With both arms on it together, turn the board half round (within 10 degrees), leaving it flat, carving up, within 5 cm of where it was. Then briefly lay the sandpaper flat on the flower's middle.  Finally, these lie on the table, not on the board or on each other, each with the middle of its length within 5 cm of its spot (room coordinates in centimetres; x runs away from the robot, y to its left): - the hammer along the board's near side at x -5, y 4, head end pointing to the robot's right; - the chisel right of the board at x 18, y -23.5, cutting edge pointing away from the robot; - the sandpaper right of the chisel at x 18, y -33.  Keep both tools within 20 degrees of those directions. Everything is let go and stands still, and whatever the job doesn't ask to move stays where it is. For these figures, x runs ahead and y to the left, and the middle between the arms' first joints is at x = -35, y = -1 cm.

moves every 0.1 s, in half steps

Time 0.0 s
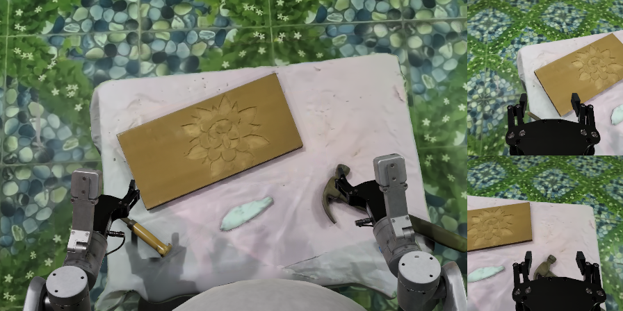C576 R561770311484559579598499521070e582719181 L448774304508561579599500490069e434720174

R491520515494502500460 L498518506492504503460
R482538529488504503460 L497536512486506507460
R466566558474508506460 L496562524471514514460
R455588577462512507461 L496584530455522519462
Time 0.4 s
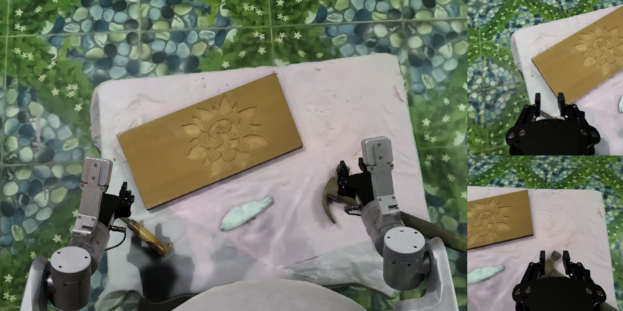C576 R557783317486571569599503516019e576726194 L448785305509575565598504482019e430724186

R444588596458514507473 L489580545451528521474
R443590598454516505489e434534681 L489580547447532520491
R443586598458518505500e438510683 L485578551451532515500
R446584596462516503500 L484576553455532513500
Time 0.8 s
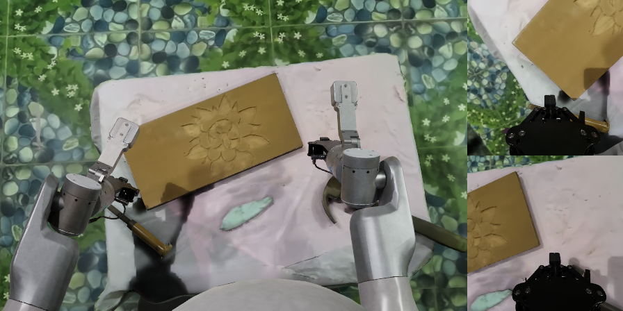C576 R549801332491588547600508503000e565733224 L449802310511594533592503461000e420727214

R457562573472510502500 L481556541471522510500
R468538554484506501500 L480532535484512507500
R486518529494504500500 L491518517492506503500
R495502510e507496516 L497504510
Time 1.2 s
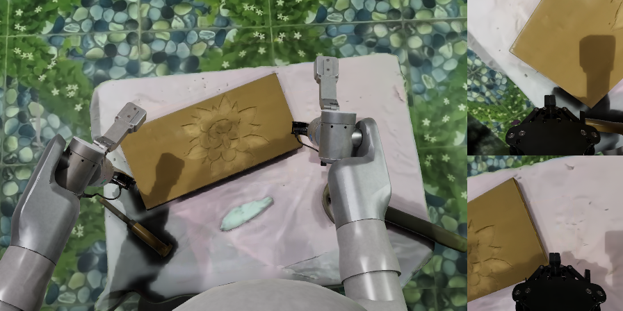C576 R542811342493594534600509497000e557728245 L446811315510598516587500450000e418723233

Re512500503 L502498504
R506500502
hold
hold
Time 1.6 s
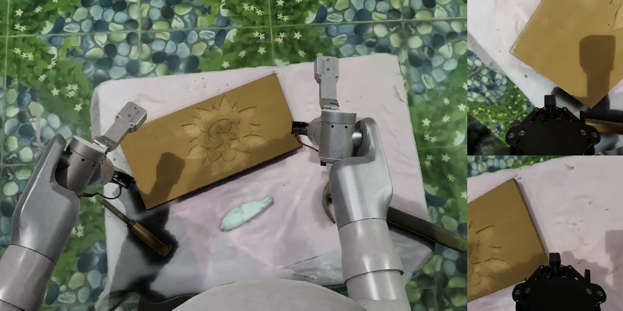C576 R542811342493594534599509496000e559728245 L446811316510598516587500450000e418723233

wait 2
R502522500 L500522498
R506546500 L498544498
R506548496 L498546496
R504536498 L500534498
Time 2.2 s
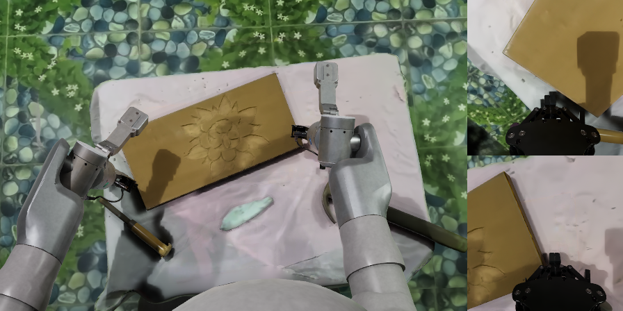C576 R543819342492594534599510496000e560728247 L446819315510598516587500450000e421724235

R486516495e513498509 L515516507
R473504490e506500500 L527506512
R481502479498498498500 L516500529500498500500
R484502469496500500500 L499498540
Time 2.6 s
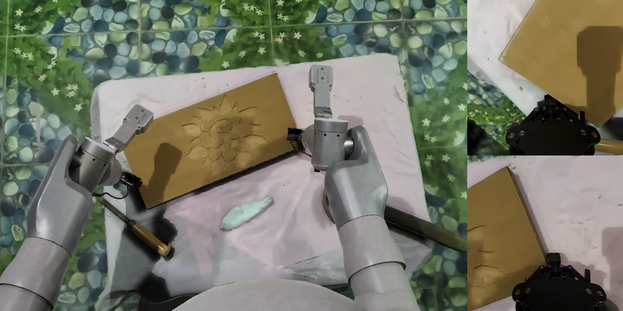C576 R541820341495594534600507495000e561728247 L447821318508598515587500451000e424724239

R479504453494498502500 L492494561504504498500
R474506446492498505500e510514465 L491492571504508498500
R468506440494498504500e513514457 L494492583506512496500
R464504436496496504500 L498490594508516493500
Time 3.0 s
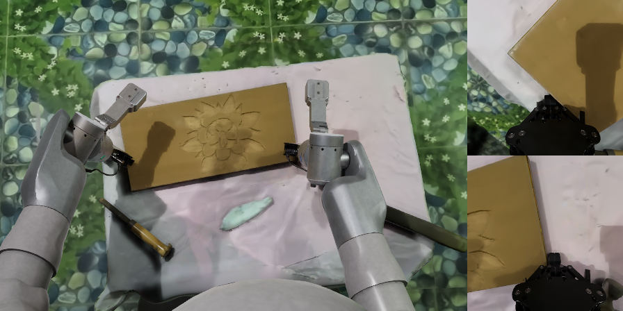C576 R539820331494595531600507495000e562730240 L442821331510598516584500446000e427720250

R460504437496498506500 L506490590517484491500
R456502441497498508500 L512488585527450486500
R448500441497498508500e507508459 L519498577537448479500
R442500440497498508500e509506461 L524500581545456479500
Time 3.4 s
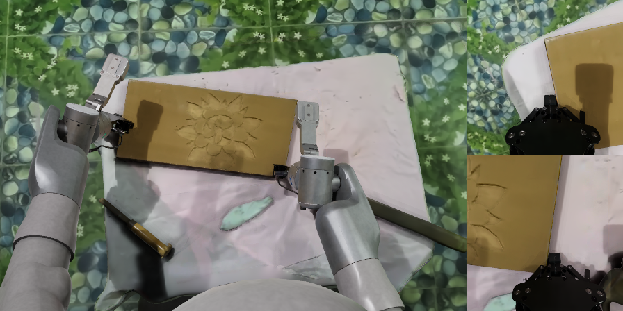C576 R533821321492595529599510495000e562732231 L441819348509592538595504468000e434719254

R453498457498496506500 L524500559535466484500
R462498473498498506500 L520500535523476488500
R473496486 L515502515512488493500
R478496494e520500505 L514504501
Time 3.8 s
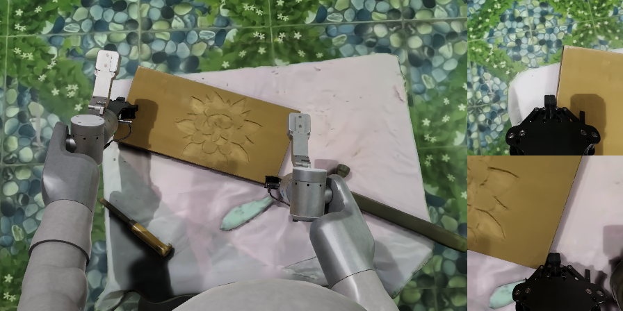C576 R529821315490595528599511496000e562733227 L442818358506582557599501487000e439722253

R493492490e536500502 L500500502
R509488491 L488496505
R510474493 L490472503
R506466494 L492448501500502502500
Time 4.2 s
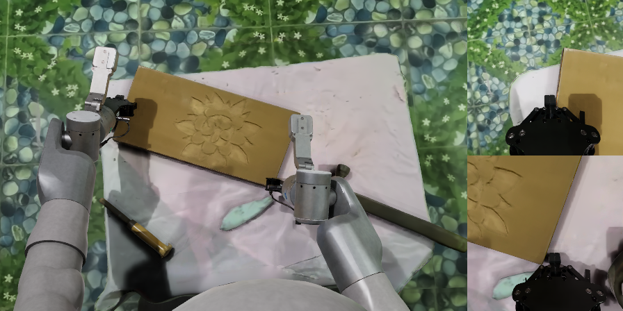C576 R529817314488595528599513497000e568733227 L442815359508582556599500486000e438722252

R508458530506500500500e521498513 L532456464493516509500
R512456561510500501500e527494536 L569474427483528515500
R519472597516500499500 L596494407475542518500
R514490611518502501500 L600502405473548518500
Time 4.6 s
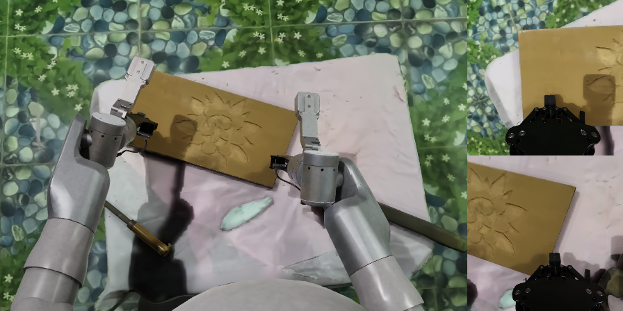C576 R531811327487593536599515497000e571731234 L457810344511590542593506463000e434725244

R516500613518500499500 L598502405473552516500
R518500615518500499500 L600504405473554514500
R517498609516500499500 L592502414479550511500
R515498603514502497500 L593500418480546507500
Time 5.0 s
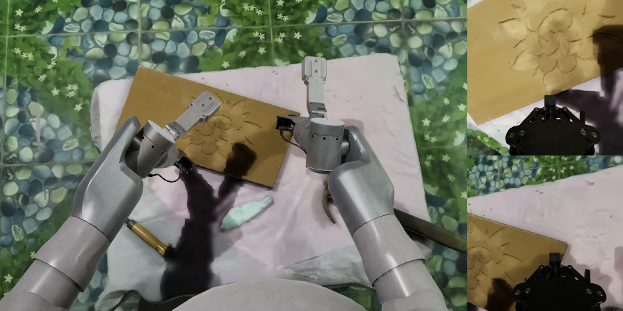C576 R534812350488588547599515498000e571727249 L479812324514597519572503431000e432724246

R509498576510502497500 L568500437486532503500
R499496550 L545498461494518502500
R499500522e502486526 L521500481498508502500
R497496508e507494510 L512500493
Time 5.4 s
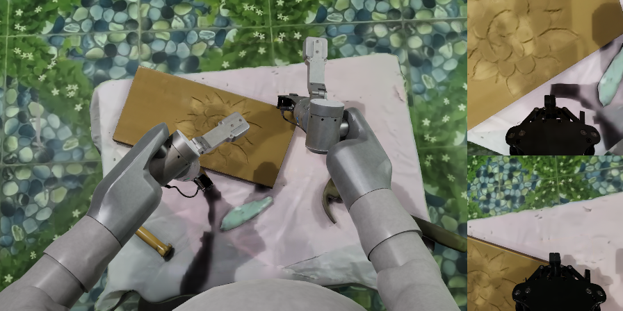C576 R534812359488586550599515498000e568722258 L487812316515598512563500422000e433723248

hold
hold
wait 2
R504522506504500502500 L504522500
R505544512506500502500 L508544497
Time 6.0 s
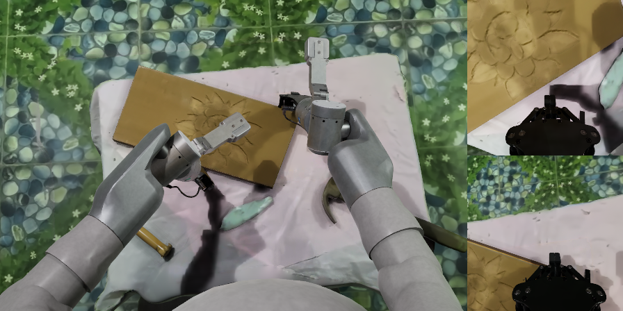C576 R535813360488585551599515498000e569722259 L487813317515598513563501422000e434723248

R502548504 L504544496
R494534500 L502538494
R494514494 L500520506
R491504487 L503506512
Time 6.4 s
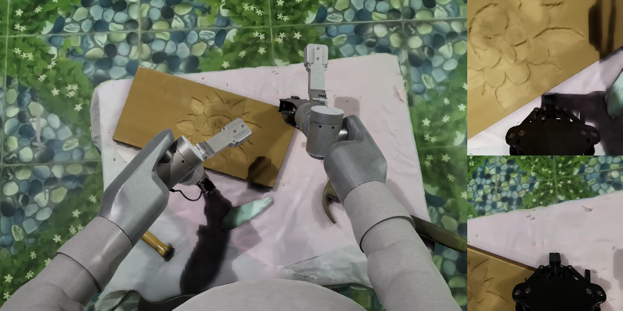C576 R535820360488584552599515498000e565720262 L488820317514598512563500422000e438724248

R492502468492498499500 L492498525500494500500
R501506452484500497500 L478498530500486500500
R496504440480500497500 L462498537500478498500
R489510425474500498500 L455494549502474500500
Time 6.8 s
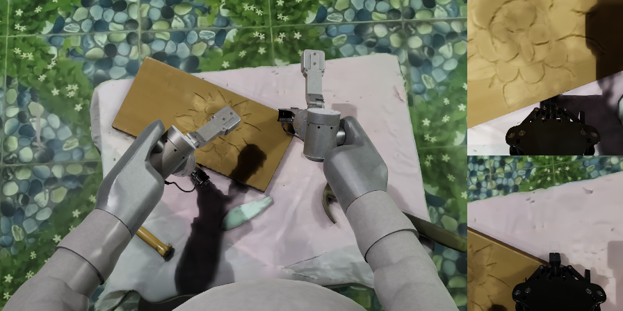C576 R536819353491589545599512497000e567722258 L484821320514598512569499428000e439724250

R476510413476500500500 L448492554502486500500
R466508408480498501500e513524453 L449490552
R452508407486498505500e510526447 L445490550504506500500
R448504411490496505500 L449492546504510500500
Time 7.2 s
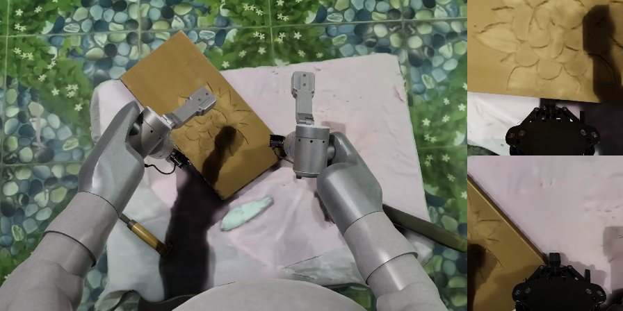C576 R531820337492594533599510495000e569727250 L473820329513598513573499431000e438720255

R444504420492498507500 L458496537504492500500
R445504432494498506500 L466494532504472498500
R439500432495498508500 L476498526502474496500
R431498429495498508500 L478500526502484496500
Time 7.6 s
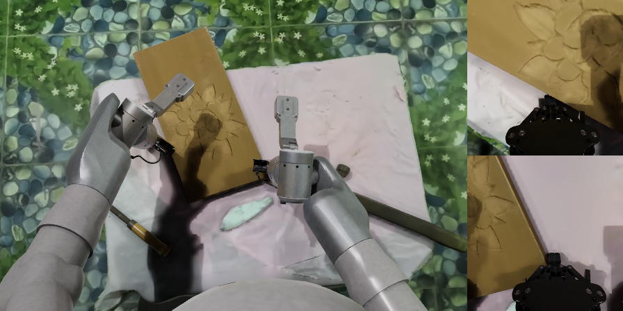C576 R521820322489595529599513496000e567730240 L463821336511598516581500441000e438718258

R421500427495498510500 L482498531506482496500
R415498432495498510500e488506473 L486494535510476493500
R414498438495498510500e487504483 L496496532511472491500
R416498448497496508500 L500500530513470489500
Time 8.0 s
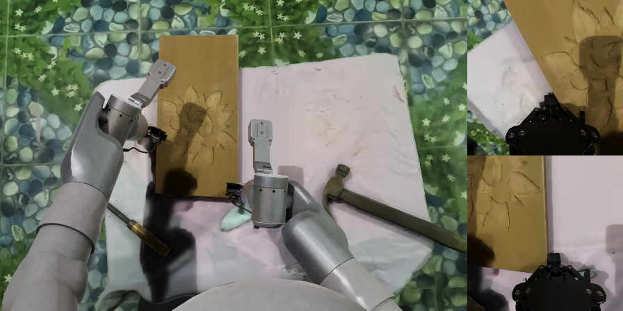C576 R507820310484595526598518496000e564732234 L459820343511596526590502456000e440719258

R412498450495498508500 L506502528515474489500
R404498450493498511500 L510500525515476491500
R403498458493498509500e463494511 L518498525517480491500
R401496465495498508500e463492521 L522498527517484489500
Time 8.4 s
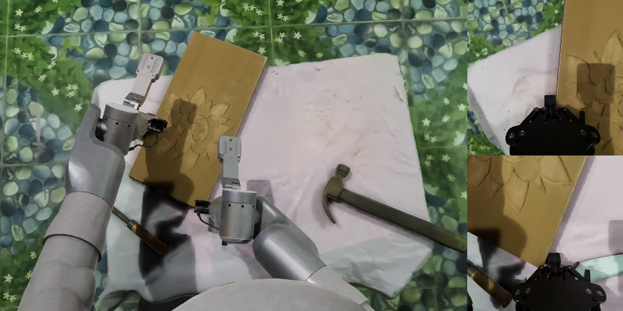C576 R492820301480596522598522496000e557731233 L459819349510592538596502470000e442721255

R402494481499496508500 L526500522515488491500
R399492487501498512500 L529502518514490493500
R412490496503498512500 L535506510510494493500
R430490505503498508500 L532508504506496496500
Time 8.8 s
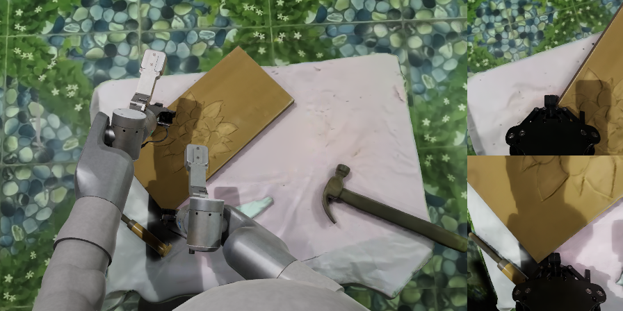C576 R473821297473594520596528496000e550729239 L464818355510586550598501478000e446722254

R465490510 L520506499
R487490513504496500500 L512506493
R500490500 L500504500
R505486492e528506504 L493502509e491486521
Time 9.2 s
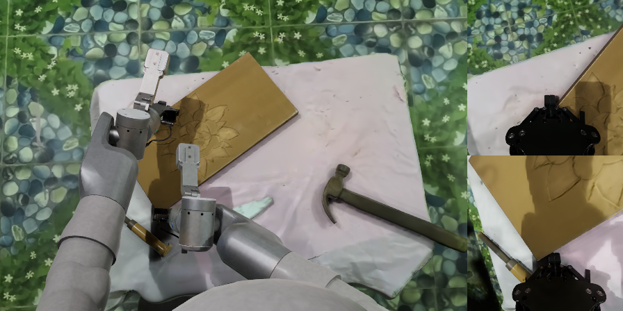C576 R471819297473594520596529497000e551728243 L465818356511586550598500479000e447722254

R505466492e538506503 L493488509e485492509
R510450499 L490476505
R539452537506500500500 L487460491498502502500
R575468567510502497500 L480452475496504502500
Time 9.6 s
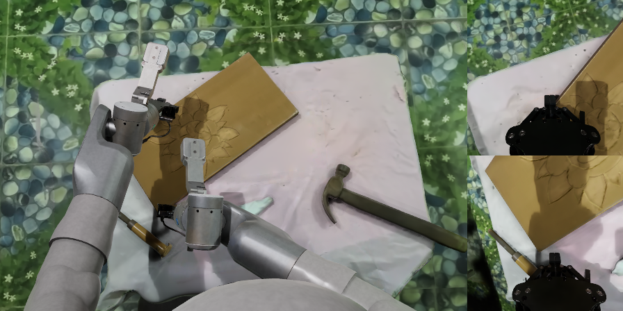C576 R473811298472594522596529499000e557728244 L465814356511587548597500477000e443722254

R605488593512504493500 L465470450490508505500
R603494599514504493500 L455494427484512507500
R605498601516504493500 L450506417481514509500
R605500599516504493500 L452506415481516509500
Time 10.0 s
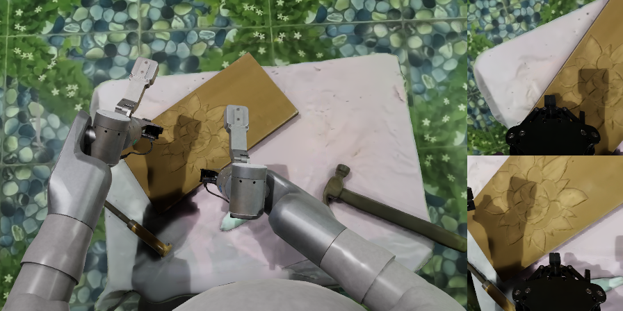C576 R497811319478592532597523499000e570726250 L457810341511592537595501468000e431724244

R607500601515504491500 L454504417481518509500
R607500601515504491500 L452506415481518509500
R607500601516504493500 L453504421482516507500
R609500599515504491500 L455504425484514507500
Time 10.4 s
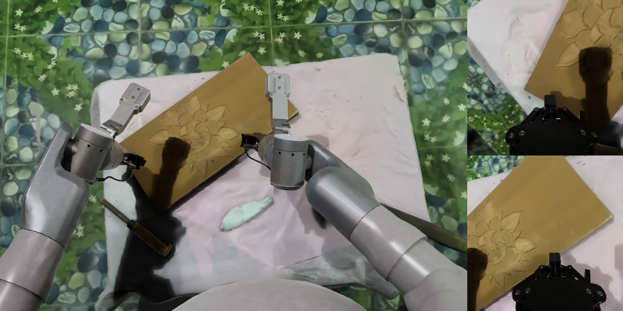C576 R518811339484589543598518499000e578722256 L449811324511597522590500456000e420722239

R607500597513504491500 L464502442488510505500
R603500595512504493500 L473502456492506505500
R579500573508504495500 L482502473
R556498550504502496500 L491502485e482488499
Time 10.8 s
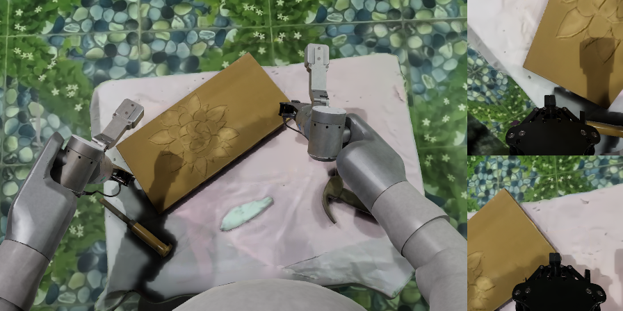C576 R536811356489586549599514498000e580718262 L445811316509598517588500453000e415720235

R524498524 L496502494e486488505
R507498510 L490498503
R496502500 L494498502
R496502498 L494500500
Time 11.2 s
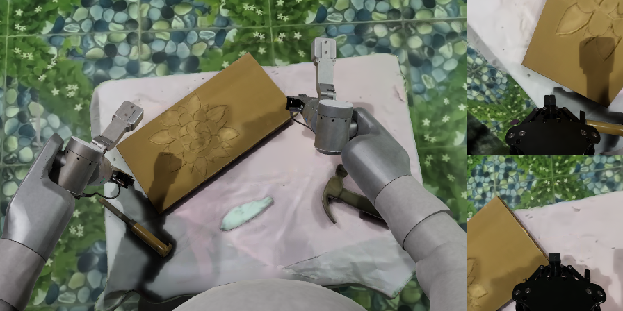C576 R539811358490586550599513498000e580717264 L445811316509598517588500453000e413719236

R494500498
R494500498
R496500498
hold
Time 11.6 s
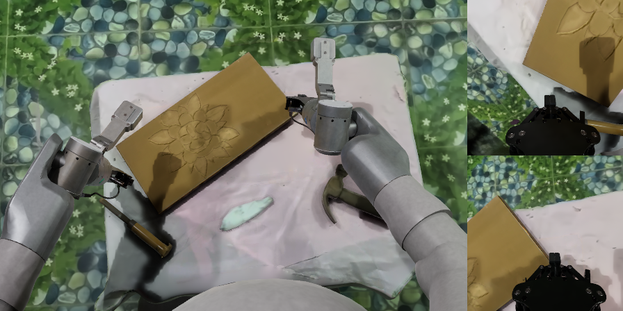C576 R539811358489586549599513498000e580717264 L444811316509598517588500453000e413719236

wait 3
R503508512504500502500 L506512500498502500500
R506514524508500501500 L510524499
R507530518508502499500 L512532499500502498500
R503540508508502501500 L510536499500504498500
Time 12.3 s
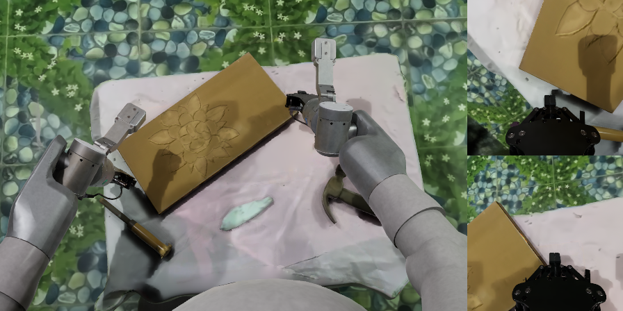C576 R539814361488584553599515499000e577717265 L445815316509598517588500452000e415720237

R502536500 L506530498
R504526500 L506522498
R490510495 L517512507
R479502483 L529504514
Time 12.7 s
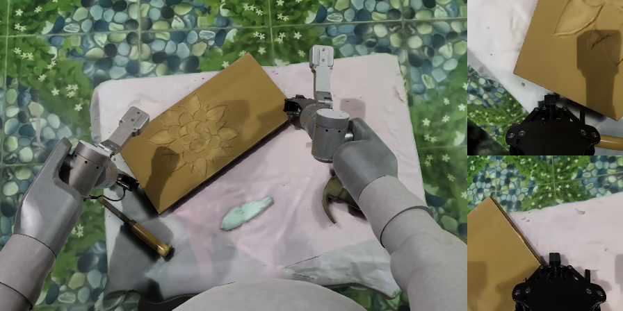C576 R538820361488583555599515499000e571717266 L446820316509598516587500451000e417720239

R488502469490500497500 L520498525
R503506456480500495500 L504498530
R504506444474500498500 L499496542
R504508434472500498500 L497494548
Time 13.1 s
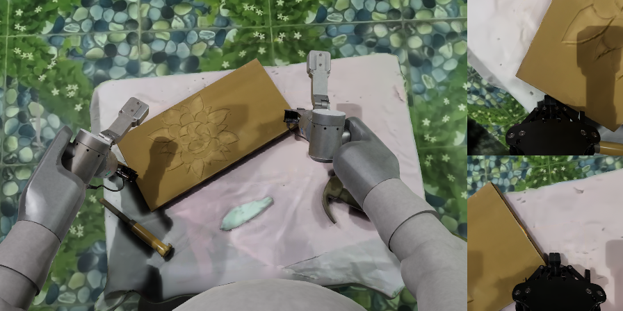C576 R539820351493590543599510496000e576718264 L444821322508598515587501451000e420719245

R500504438480498499500 L501492548502508498500
R496502442486498501500 L505494546502514498500
R494504464492500503500 L512494531502510498500
R491502487 L515494515
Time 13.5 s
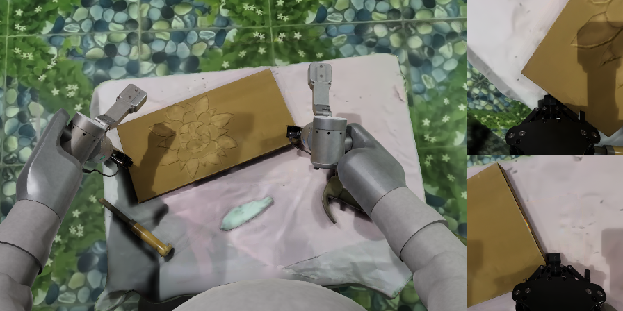C576 R541821343494593535600508496000e580719261 L442820328508598515584501446000e421716251

R502496502 L506494502
R515494507 L494490496e478490496
R515472507 L492470495e465486488
R515450509 L490450499
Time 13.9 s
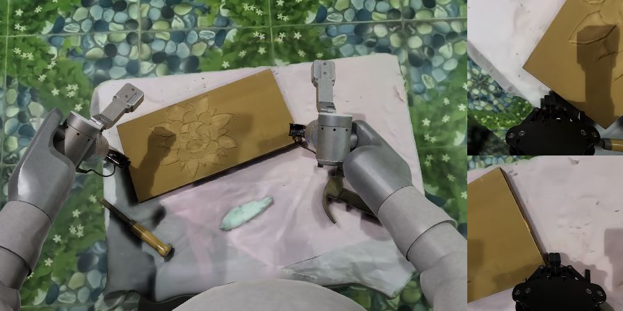C576 R542817343492594534599509497000e583719260 L442816328510598515584500445000e417714250

R511444507 L492446501
R512450503e521504483 L492448499
R508472501e509506485 L496470498
R504492500 L500490498
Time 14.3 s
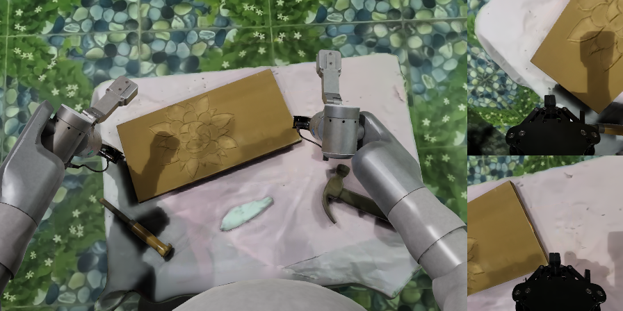C576 R542809344492593535599510497000e587719258 L440808328510598516584500445000e412712248

R506502498 L502500496
R506500500
R504500500
R504500502
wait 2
R493502484500486498540 L494492494504498500540
R482502467498470498540 L487484489510496501540
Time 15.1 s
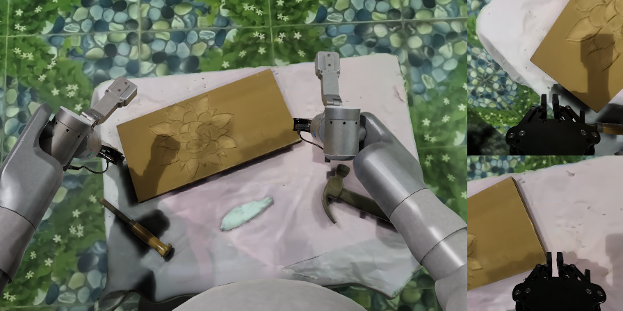C576 R542809342490594534600509503018e589718258 L440807327510598519584502446019e411713245

R466502448498446498540 L474470476518490501540
R460502439498428496528 L471460464522486499531
R464498442502420498515 L461454451527482490518
R466496448506420500506 L458448447533480484508
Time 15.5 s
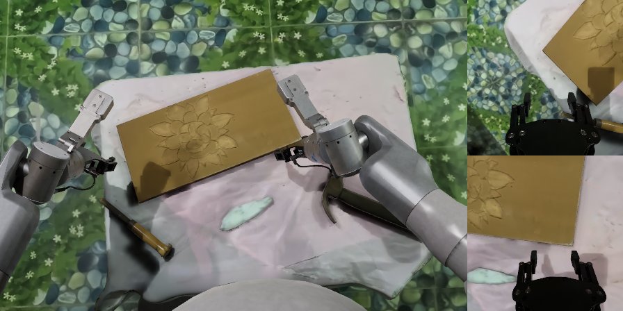C576 R533809330475594524585509553054e596713260 L434796322511591539590507457059e402713226

R473498452510420501500 L448446439533478486500
R469498452512420505500 L452448437533478486500
R471498452518422505500e521472513 L460458445523486488500
R469498450524424504500e518480505 L466470448513492489500e468440436
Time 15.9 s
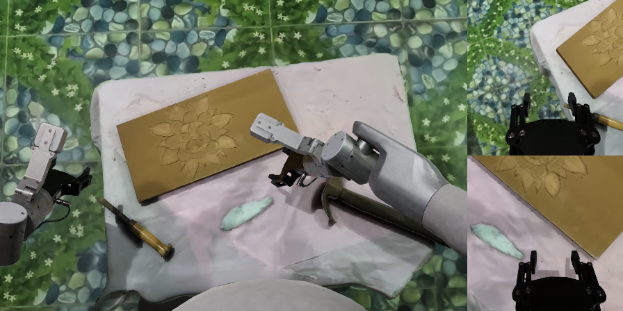C576 R526809320460590516541502591055e602706264 L425784313514579560596504471060e395705203

R464500442529426510500 L478478469507498489500e472450466
R464498440533428514500 L482490477501504492500
R463502434531432514500 L493494490502502494500
R459502431527432516500 L494500494
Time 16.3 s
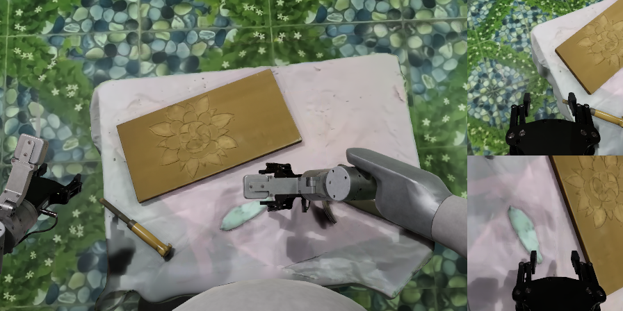C576 R518809307443581511490480597055e605704264 L423782310519577561596500470060e391698199

R468500446513448511500
R484504465498464502500e483504511
R487500489498480500500
R492498503
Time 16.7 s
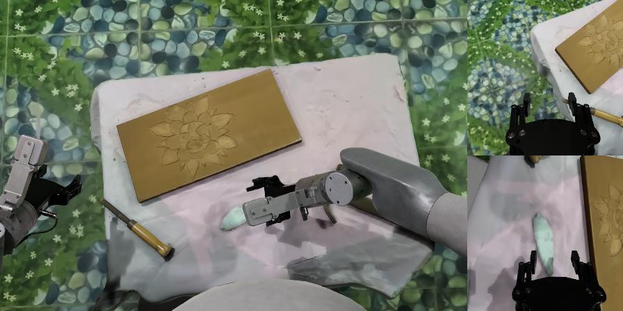C576 R515809301440580499470478593055e603704266 L423782309519577561596500471060e391698199

hold
hold
R488514495
R477530490500500498500
R475536482483488491500
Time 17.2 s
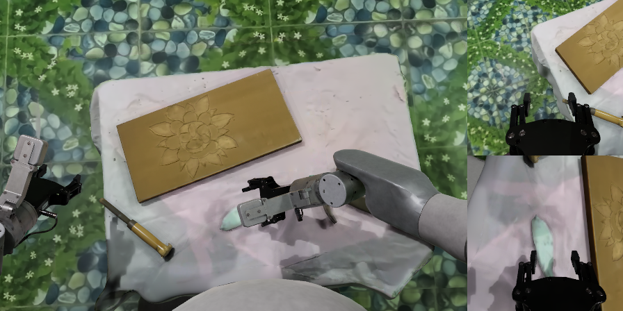C576 R512813300441581496468481593055e598706267 L423782309519576562596500471060e391698199

R479534479467476484500
R478524499477480488500
R478520503487488493500
R488520495492494495500
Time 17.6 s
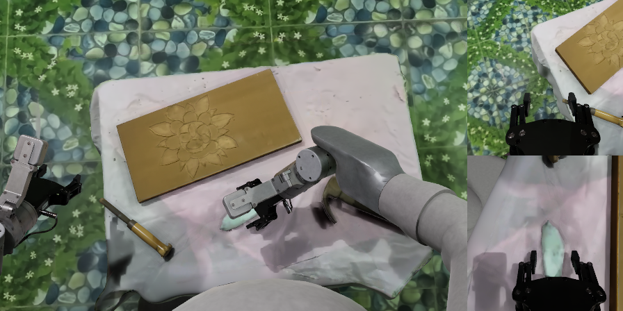C576 R509818298449583477456498590055e584709272 L423782309519576562596500471060e391698199

R490516495494496496500
R495510492
R498506496
R500504496
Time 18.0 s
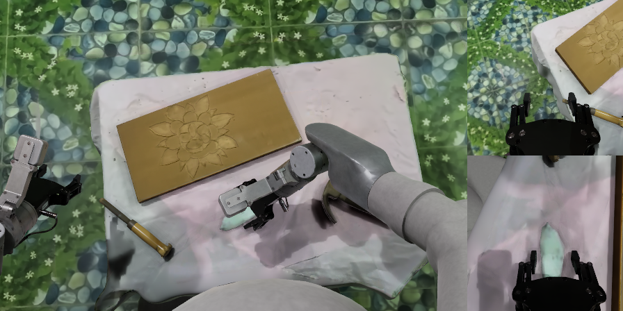C576 R508819298450583475455500589055e580710272 L423782309519576562596500471060e391698199

R500502496
R500502496
R500502496
hold
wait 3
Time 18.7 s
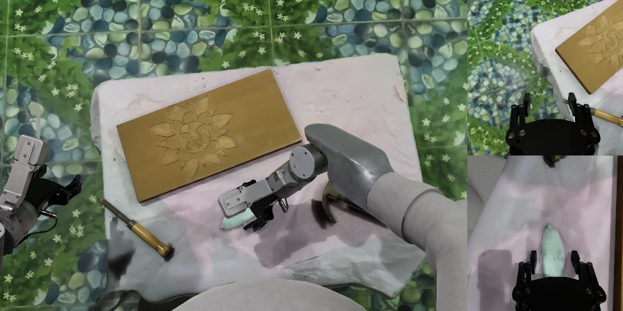C576 R508820297450583474455500589055e579710272 L423782309519576562596500471060e391698199

R500500498500500500460
R500500500500500500460
R500500500500500500460
R500500500502500500468
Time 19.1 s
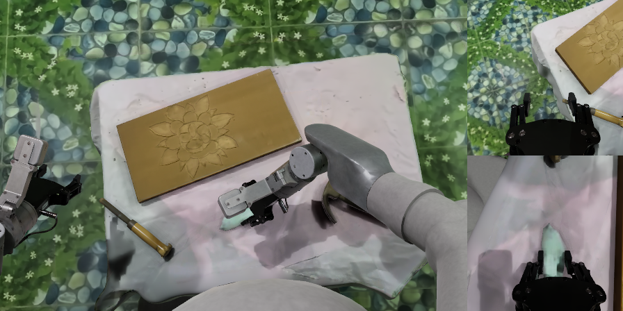C576 R507820297450583474455500589033e580710272 L423782309519576562596500471060e391698199

R500496500502500500468
R502494500500500498468
R502482504506506504490
R500466506515510507490
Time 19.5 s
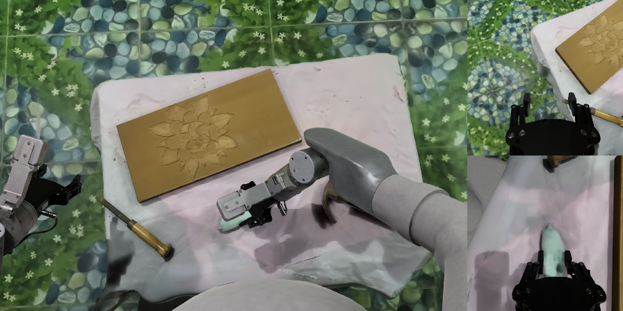C576 R507818296448583478457497590033e584709271 L423782309519576562596500471060e391698199

R499446516524530504490
R490426527530548504490
R469440546505556492490
R452466567479564479490
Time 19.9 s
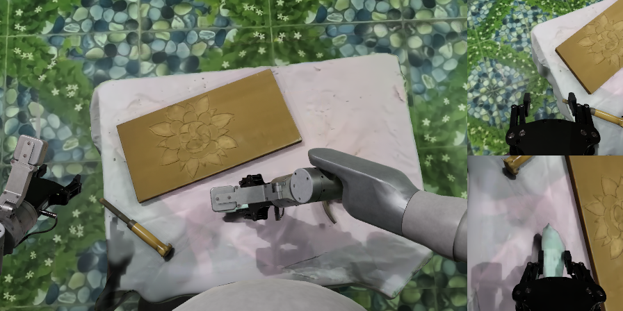C576 R507809302449586503486488598032e597706268 L423782309519576562596500471060e391698199

R432476587479568487490
R434484587486572497490
R447498574494578502490e427560459
R446498568505578508490e424570439
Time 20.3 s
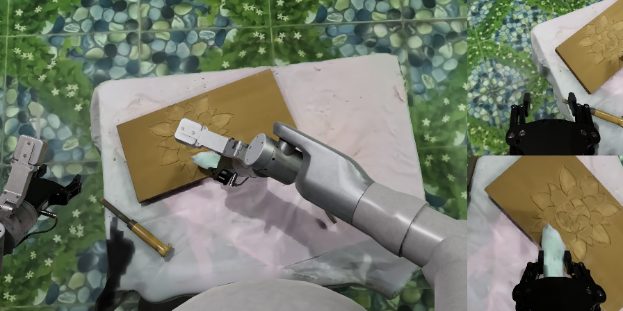C576 R493805323461589523545496589032e578715266 L423782309519576562596500471060e391698199

R442506564507578516490
R440510568507576520490
R451528551503552516490
R466546532501530510490
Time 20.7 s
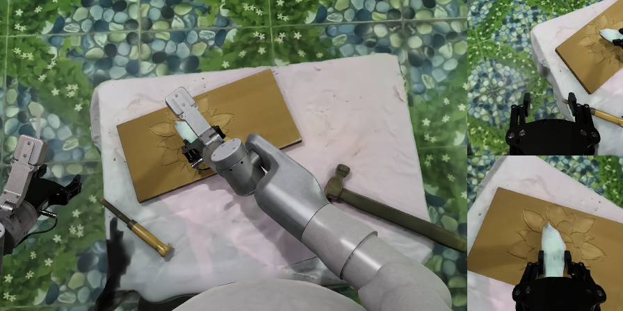C576 R483808335466584543578499563032e561722258 L423782309519576562596500471060e391698199

R489542519500514502490
R497528510
R501512508
R500502504
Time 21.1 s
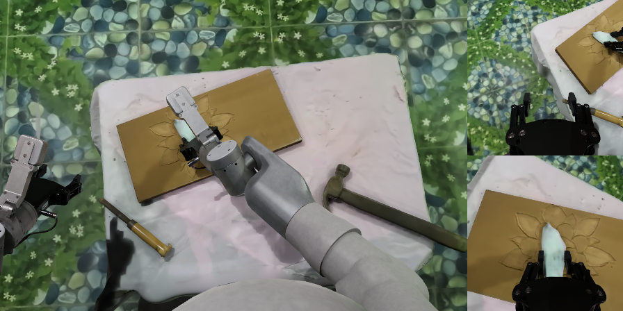C576 R482814337468583545582501558032e553721259 L423782309519576562596500471060e391698199

hold
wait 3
R502500502500500500519
R502500502500500500519
R502502502500500500516
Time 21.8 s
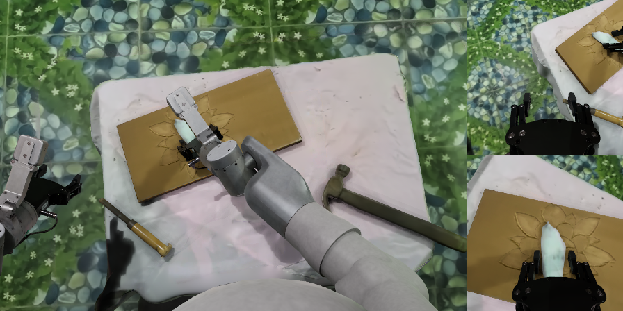C576 R482815337468583545582500558045e553721259 L423782309519576562596500471060e391698199

R500500502502500500505
hold
hold
hold
Re505496508
